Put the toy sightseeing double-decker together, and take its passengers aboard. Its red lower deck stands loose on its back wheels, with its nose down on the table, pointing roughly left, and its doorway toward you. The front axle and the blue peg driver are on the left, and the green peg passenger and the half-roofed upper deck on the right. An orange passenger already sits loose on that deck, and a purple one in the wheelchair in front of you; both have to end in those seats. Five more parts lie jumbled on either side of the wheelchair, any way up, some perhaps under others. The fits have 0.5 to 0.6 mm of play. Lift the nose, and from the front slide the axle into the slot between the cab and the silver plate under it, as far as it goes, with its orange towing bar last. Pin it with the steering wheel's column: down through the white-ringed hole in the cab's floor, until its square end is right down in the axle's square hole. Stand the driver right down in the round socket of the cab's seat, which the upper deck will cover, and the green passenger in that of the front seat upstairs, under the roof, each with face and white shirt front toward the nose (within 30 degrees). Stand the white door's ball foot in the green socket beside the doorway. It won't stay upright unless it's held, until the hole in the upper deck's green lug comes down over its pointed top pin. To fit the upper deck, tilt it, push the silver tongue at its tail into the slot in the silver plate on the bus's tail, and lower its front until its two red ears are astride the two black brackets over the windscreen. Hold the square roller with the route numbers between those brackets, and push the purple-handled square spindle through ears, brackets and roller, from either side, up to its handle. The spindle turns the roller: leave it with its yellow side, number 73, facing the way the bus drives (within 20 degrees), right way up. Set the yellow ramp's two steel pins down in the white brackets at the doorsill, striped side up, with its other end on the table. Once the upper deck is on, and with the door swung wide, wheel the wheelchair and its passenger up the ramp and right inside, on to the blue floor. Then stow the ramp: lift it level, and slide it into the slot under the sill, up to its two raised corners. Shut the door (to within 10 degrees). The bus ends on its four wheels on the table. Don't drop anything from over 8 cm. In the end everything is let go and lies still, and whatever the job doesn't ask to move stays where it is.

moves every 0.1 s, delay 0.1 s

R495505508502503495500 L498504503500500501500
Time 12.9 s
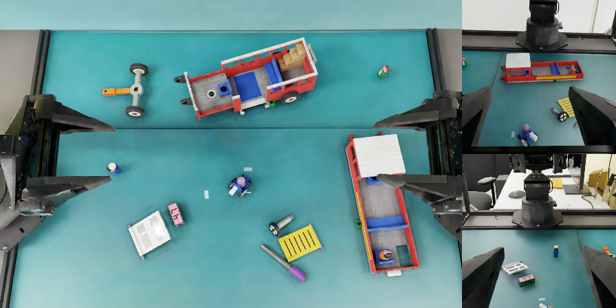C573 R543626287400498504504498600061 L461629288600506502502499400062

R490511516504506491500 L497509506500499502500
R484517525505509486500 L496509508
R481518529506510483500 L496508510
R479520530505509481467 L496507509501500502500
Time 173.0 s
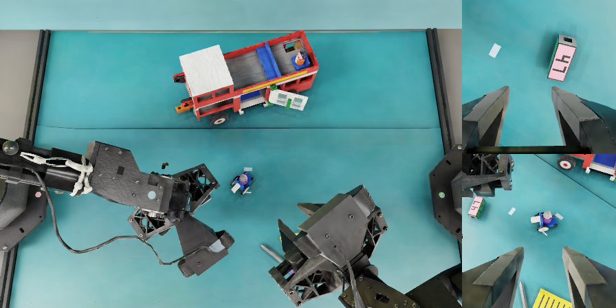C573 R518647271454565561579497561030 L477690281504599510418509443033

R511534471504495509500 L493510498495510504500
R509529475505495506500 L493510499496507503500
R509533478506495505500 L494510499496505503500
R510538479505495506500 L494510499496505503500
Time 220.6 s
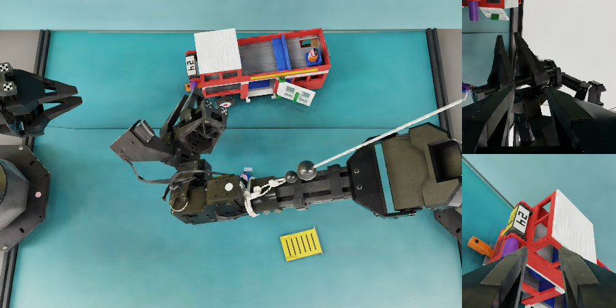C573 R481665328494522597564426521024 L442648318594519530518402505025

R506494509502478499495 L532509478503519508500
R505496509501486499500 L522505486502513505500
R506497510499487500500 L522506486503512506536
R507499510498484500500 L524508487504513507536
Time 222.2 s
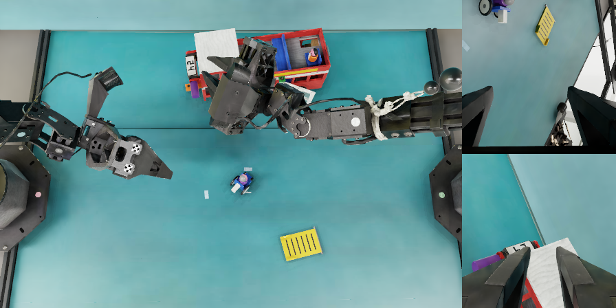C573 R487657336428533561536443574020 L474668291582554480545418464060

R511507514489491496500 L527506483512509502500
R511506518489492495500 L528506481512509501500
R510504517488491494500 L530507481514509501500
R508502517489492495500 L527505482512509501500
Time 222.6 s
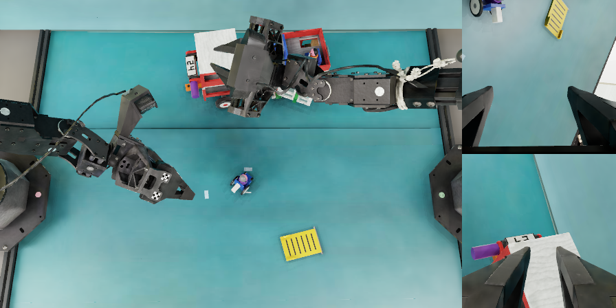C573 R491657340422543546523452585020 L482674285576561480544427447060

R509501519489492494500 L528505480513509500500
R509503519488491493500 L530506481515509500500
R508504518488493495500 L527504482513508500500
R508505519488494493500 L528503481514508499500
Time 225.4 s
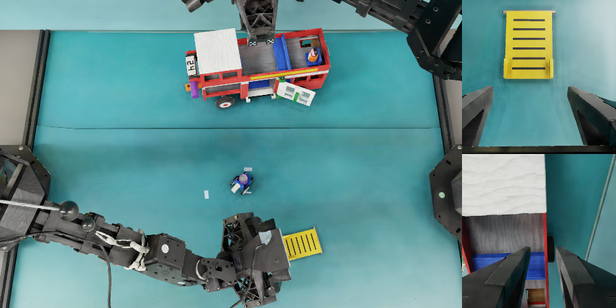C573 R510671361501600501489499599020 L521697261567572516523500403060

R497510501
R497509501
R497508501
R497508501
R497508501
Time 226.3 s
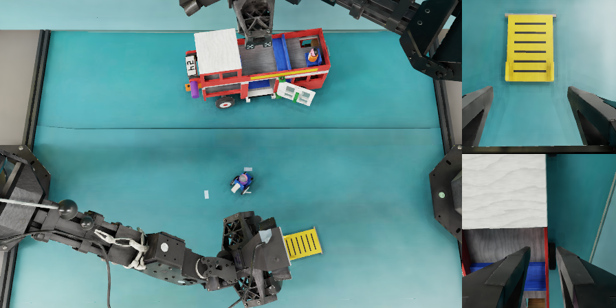C573 R509674360501600499488501599020 L521696261567572516523500403060

hold
R502508501500499500500 L504506504
R503514501500498499500 L507510508500499500500
R504516500 L508512511
R504516499 L509515509
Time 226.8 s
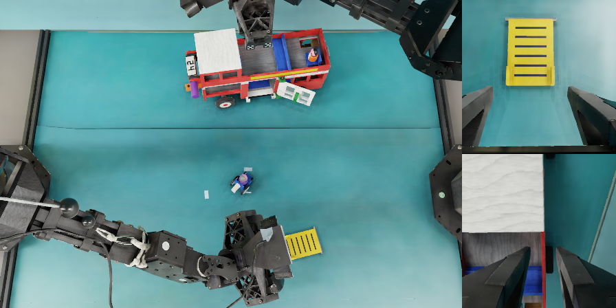C573 R509676361500600500487500599020 L522696262568571516523499403060

R504515499 L508515505
R504514499 L508515503
R503513499 L507515503
R503510499 L506514500
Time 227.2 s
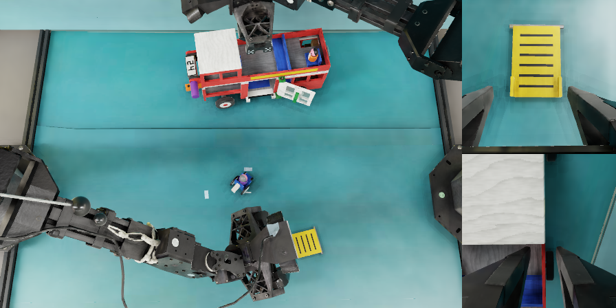C573 R509679361500600500486500599020 L525699264568571516524500403060

R502508500500501499500 L505513498500500501500
R501506501 L504512496
R502505500 L502511497
R502504500 L501509497
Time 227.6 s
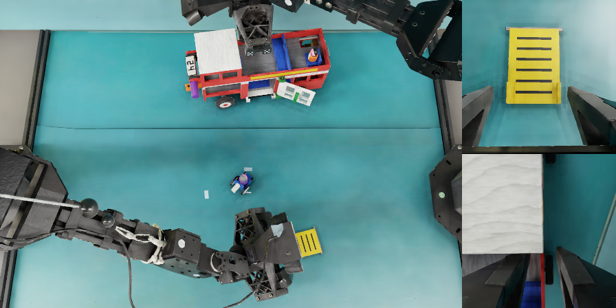C573 R509681361500600500486501599020 L526701263568571516524499403060

R502503500 L501508498
R502502500 L501508498
R502502500 L500507498
R502502500 L500507498
R502501500 L500506498
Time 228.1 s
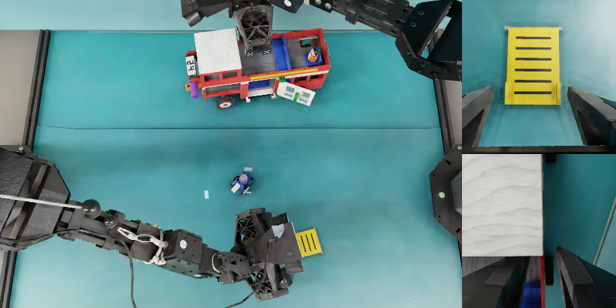C573 R509681361501600499486501599020 L527702263568572516524499403060

R501501500 L500504499
R501501499 L500502499
R501501499
R501501499
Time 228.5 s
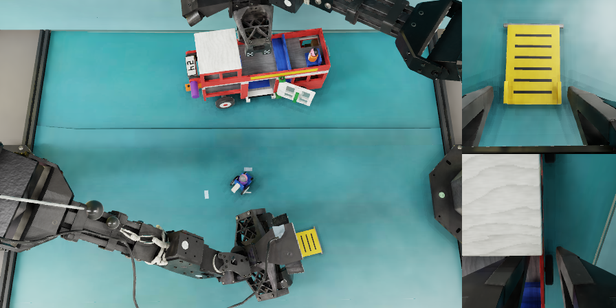C573 R509681361501600500487501599020 L527703263568572516524500403060

hold
hold
hold
R500500500500500501481 L499501500500501500460
R500500500500500501481 L500500500500501500460
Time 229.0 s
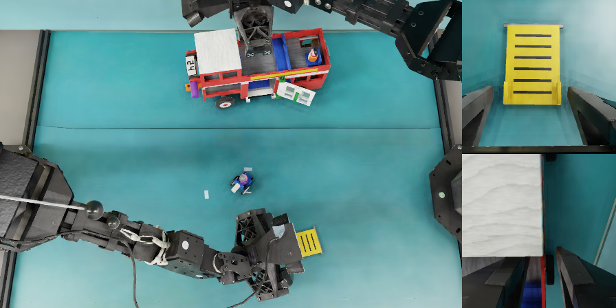C573 R510682361501600499487501599013 L527703263568572516524500403054

R499498500500500501493 L499500499501501500460
R499498500 L499500500501500500460
R499498500 L499500500500500500460
L499500500500500500460
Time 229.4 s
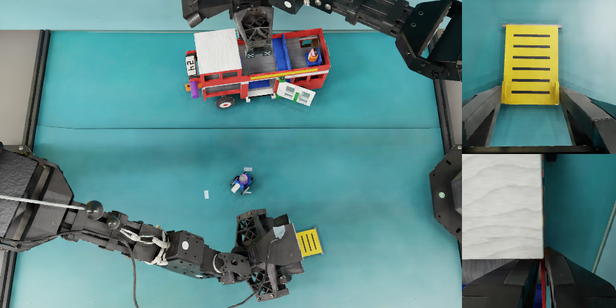C573 R510682361501600499487501599003 L527703263568572516523500403045

hold
hold
hold
hold
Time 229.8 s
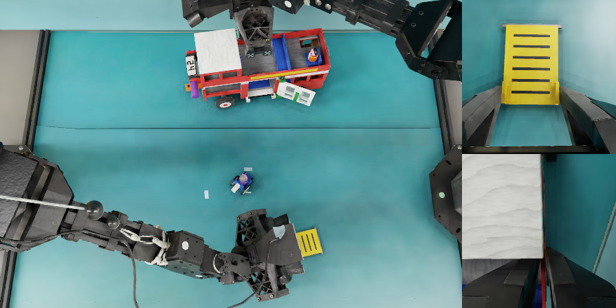C573 R510682361501600499487501599003 L527703263568572516523500403045

R499498500
R499498500
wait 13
L499489506
L497478511500499500490
L500475516499493501490
L505476519497487501490
L504486525497481504490
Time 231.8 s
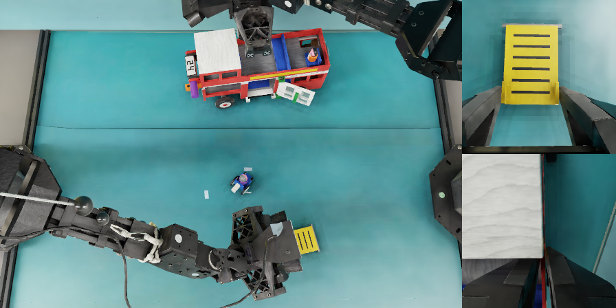C573 R509682361501600499487501599003 L525699264565574518526500403045

L504489529497478505490
L502493533498477506490
L500498536498476506490
L498501538499476506490
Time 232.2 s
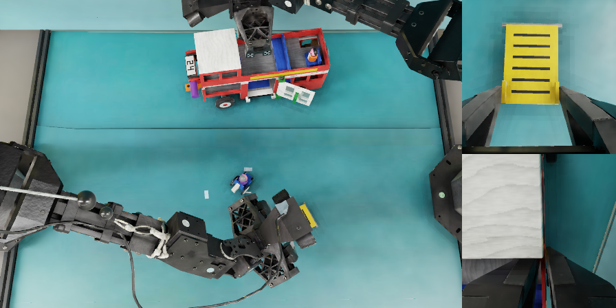C573 R509682361501600499487501599003 L524696273554579531549501413045

L499500540499476505490
L499498541500476504490
L499498542501475504490
L498499544502475503490
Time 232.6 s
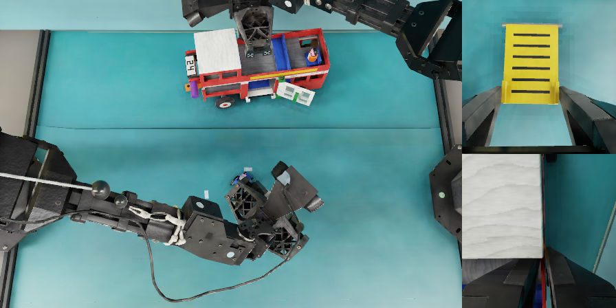C573 R509682361501600499487501599003 L521695285538582543571504430045

L498499544503476503490
L498500544504476502490
L498500544504476502490
L498500544505477502490
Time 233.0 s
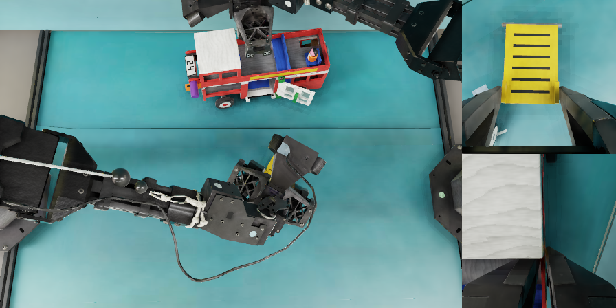C573 R509682361501600499487501599003 L520695298521581555588509454045

L497500543506477501490
L497500541507477501490
L498500539508478500490
L499500528506485500490
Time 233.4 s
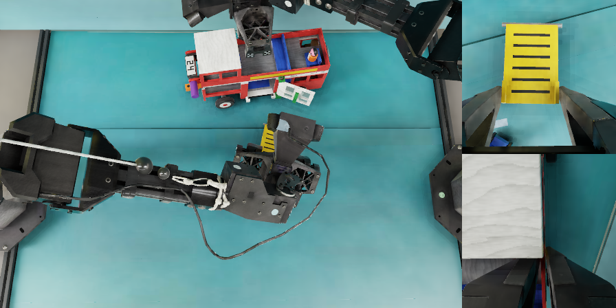C573 R509682361501600499487501599003 L518695310503577563597513480045

L499500526506486500490
L499500525507485500490
L499501523506486500490
L499501523506487500490
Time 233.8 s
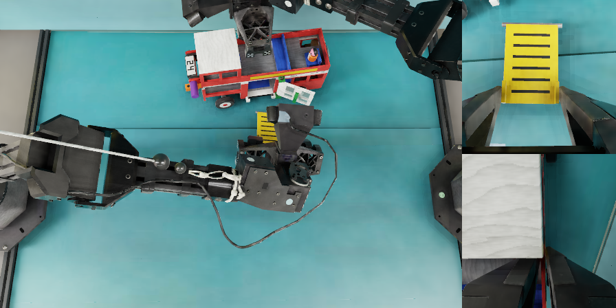C573 R509682361501600499487501599003 L517695317491573568599514498045

L499500521506488499490
L500500519506489499490
L500500517504493499490
L500501516503495500490
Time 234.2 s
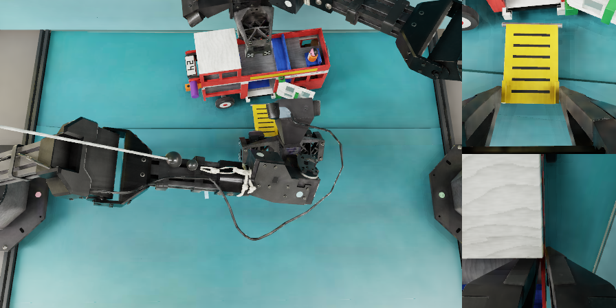C573 R509682361501600499487501599003 L516696321482569570598513512045

L501501517503496499490
L500502517503497499490
L500501516502497499490
L500500513
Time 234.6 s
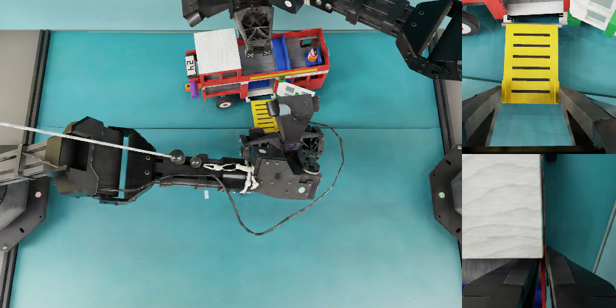C573 R509682361501600499487501599003 L516697323480568571598513515045

L501500510
L501499508
L501499508
L501499508
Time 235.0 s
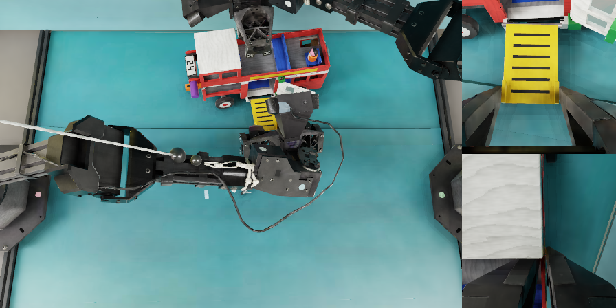C573 R509682361501600499487501599003 L516697324480568571598513516045

L500499507
L500500505
L500500503
hold
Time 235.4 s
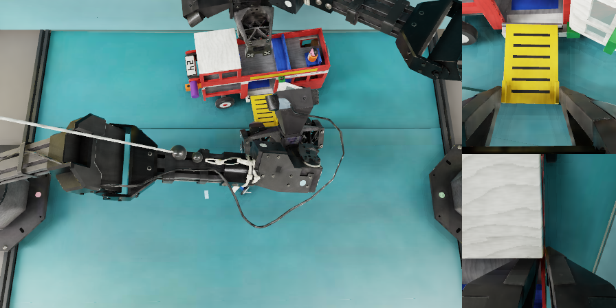C573 R509682361501600499487501599003 L516697326479567571598512517045

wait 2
L499502500
L498504500500499501490
L499506500
L499508501
L502505501500501499490
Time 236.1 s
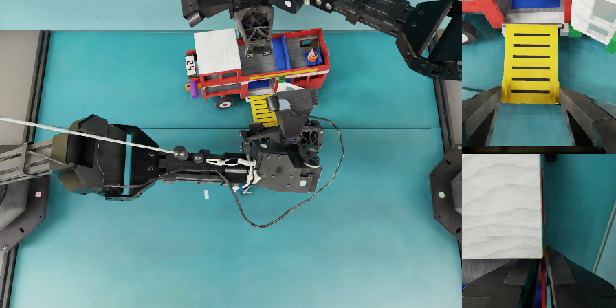C573 R510682361501600499487501599003 L516698326478567571598513517045

L504502501
L504501501500502499490
L503501500
L503501499
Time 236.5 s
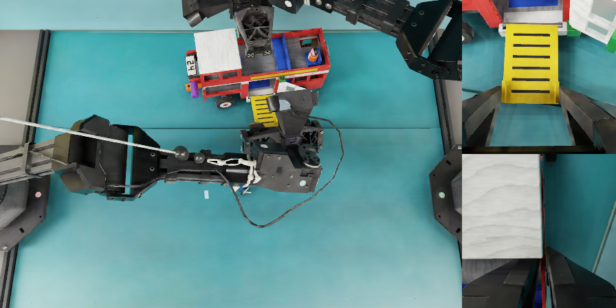C573 R510682361501600499487501599003 L516699327479567571598512517045

L501503499
L501504499
L500504499499500500490
L500504499
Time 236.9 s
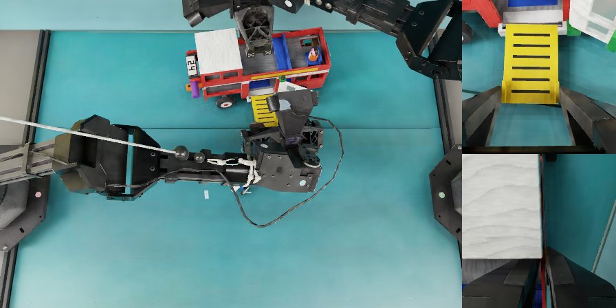C573 R510682361501600499487501599003 L516699327480567571598512517045

L500503498
L500504498
L500503498
L500503498
L500503498
L500502498
L500502498
L500503498
L500502499
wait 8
R501500500500500500514 L500500500501500500514
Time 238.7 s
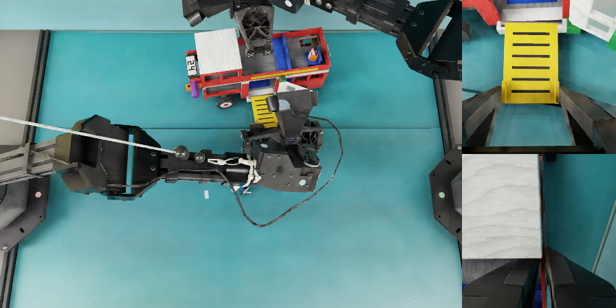C573 R510682361501600499487501599003 L516700327480568571598512517045

R500500499500500500513 L500500500501500500511
R501501500500499500509 L500500499500500500509
R502504500 L500496500
R502505499 L500496501
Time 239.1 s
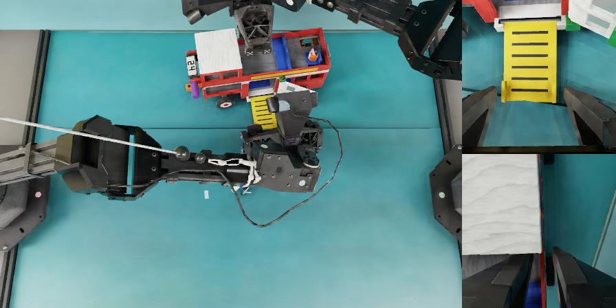C573 R509681361499600500488500599014 L516701327480568571598512516054

R502503499 L500497500
R502503499 L500497501
R502503499 L500497500
R501502500 L500497501
L501497500
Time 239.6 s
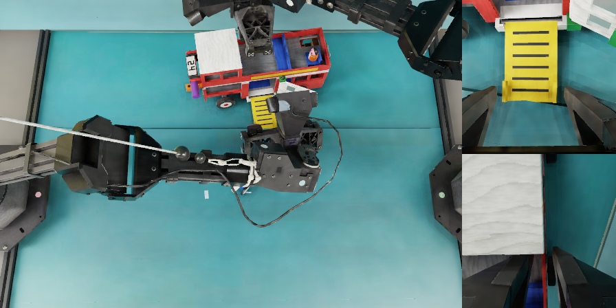C573 R510681361500600499487501599014 L516701327480568571598512516054

L500497500
L501497500
L500498500
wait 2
L501497500
L501497500
L501498500
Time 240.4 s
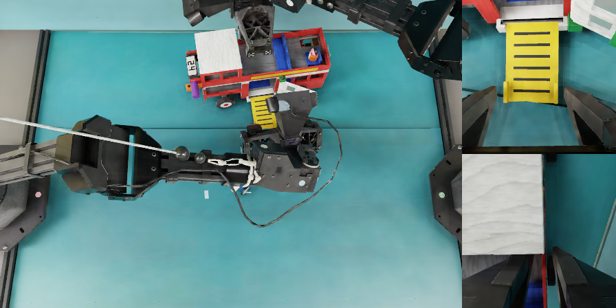C573 R510681361500600499487501599014 L516701327479567571598513517054

hold
hold
R498482501501501501500 L504482490500501499500
R497463503503501503500 L508465480500502497500
R502455499502500503500 L505459474500504497500
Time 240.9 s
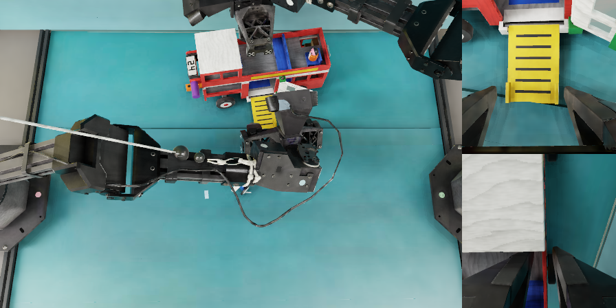C573 R510680361501600499487501599014 L516698326479567571598512517054

R508456494 L500463472501506497500
R517461487 L492474473501510498472
R525468482 L489481475502514498472
R524475483 L491487480502513498483
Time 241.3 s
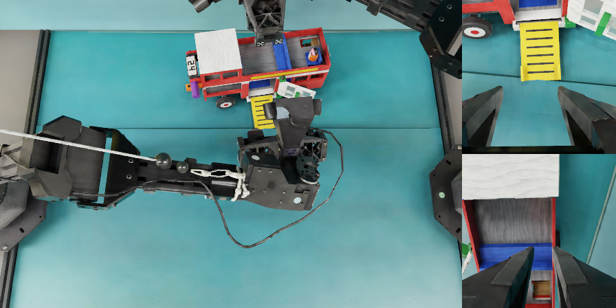C573 R514668358499600500487500599014 L515685317488567573599508509037

R526480482 L489491477503514497500
R529484479500501500500 L485493474503515497500
R528485480 L485494474503515498500
R527488481 L483497470504517498500
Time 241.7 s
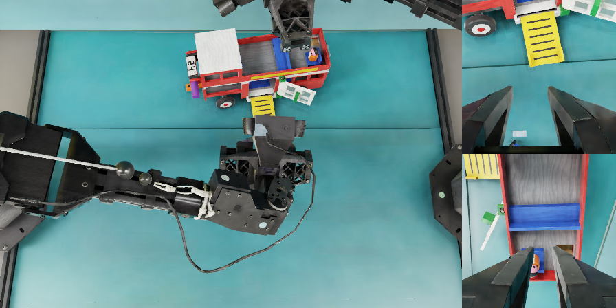C573 R523662351499600500487500599014 L511680310504565576600503492027

R526490482 L480500468505518497500
R520493486 L484502474504515498500
R515498489499500499500 L483505472505516499500
R513503490 L479509471506517498500
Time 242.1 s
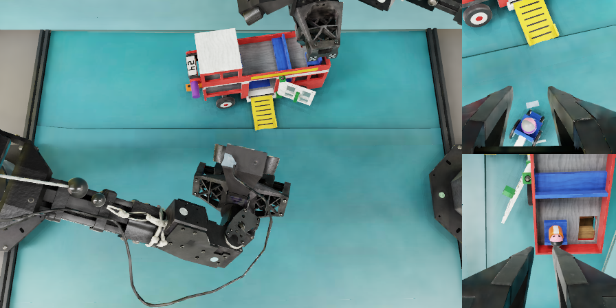C573 R532659346499600500487500599014 L506678300522561576596499473027

R510504493 L483509477505514499500
R505502496 L482513474507516499500
R501501498 L480516474508518498500
L485515482506513500500
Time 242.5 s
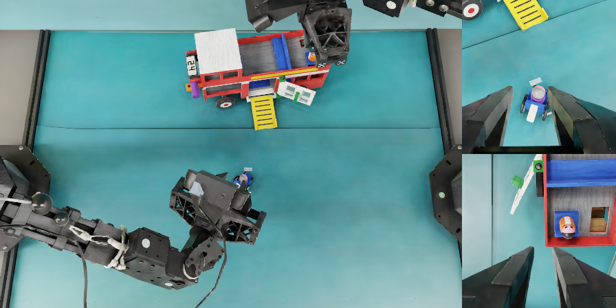C573 R535660344500600500487500599014 L500679292539554575590496456027

L488519483507513501500
L488524488508513501500
L487526489508512501500
L490522491506509503500
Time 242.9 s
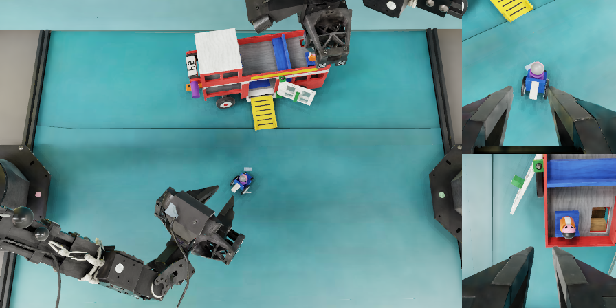C573 R535660344500600500487500599014 L496682286553547571582496442027

L492523494507508503500
L493524497507508502500
L493523497506507502500
L495522499505504503500
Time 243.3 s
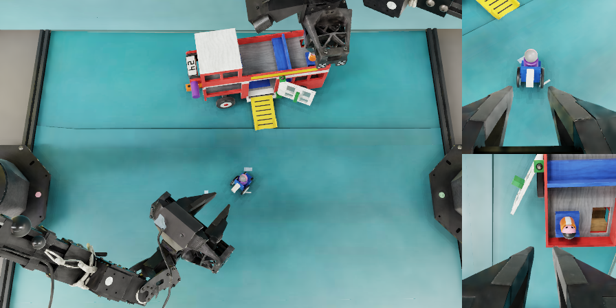C573 R535660343500600499487501599014 L495685284561542568575497434027

L496522502503502504500
L497523503502500504500
L498523505502499503500
L498523506502499503500
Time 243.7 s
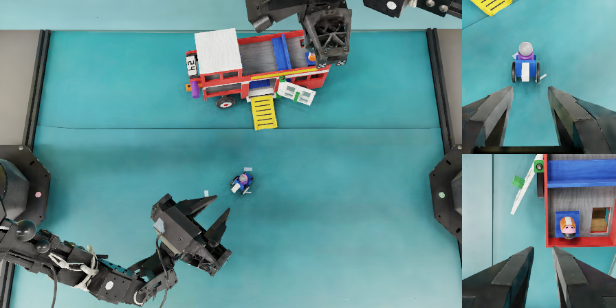C573 R535660343500600499487501599014 L495687283563540566573498432027

L498519505502499503500
L498516505502499503500
L498514506502499503500
L498513506502498503500
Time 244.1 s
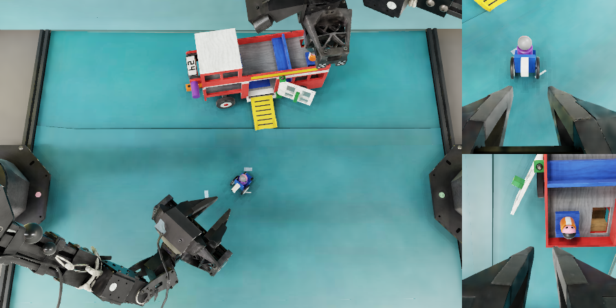C573 R535660343500600499487501599014 L495689283563540566573497432027

L497513506502498503500
L497513505502498504500
L498509504
L499505503
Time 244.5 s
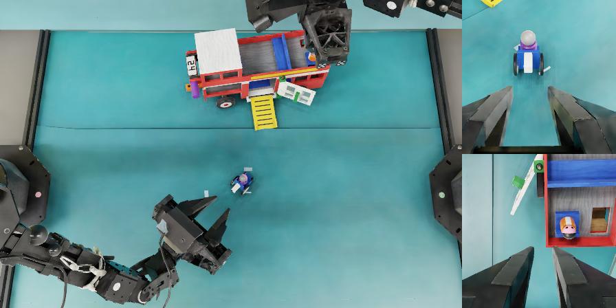C573 R535660343500600499487501599014 L495692284562541567574500432027

L500502502
L500501500
hold
hold
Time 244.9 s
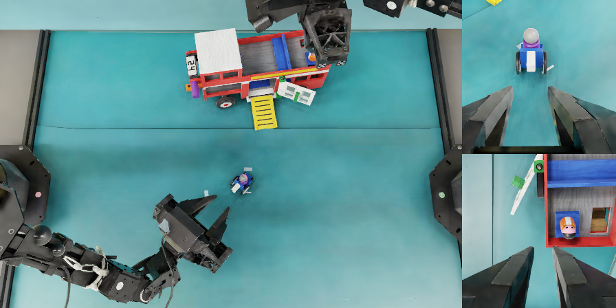C573 R535660343500600499487501599014 L495693284561541568574501433027

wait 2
L505501505500501499500
L510502510
L510502510
L508503509
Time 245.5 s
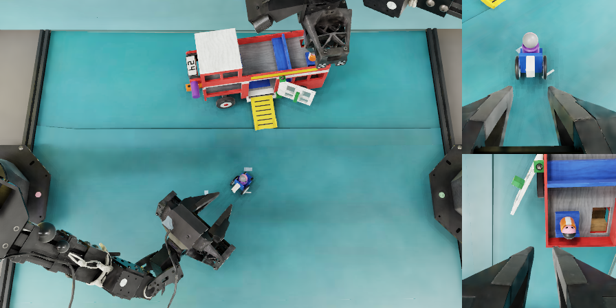C573 R535660343500600499487501599014 L496693286561540568574501433027

L507504506
L507504505
L507504506
L505503504
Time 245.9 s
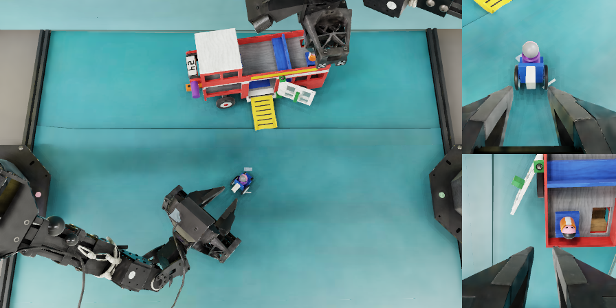C573 R535660343500600499487501599014 L499694289561540568574501432027

L504504504
L504504504
L504503504
L503502503
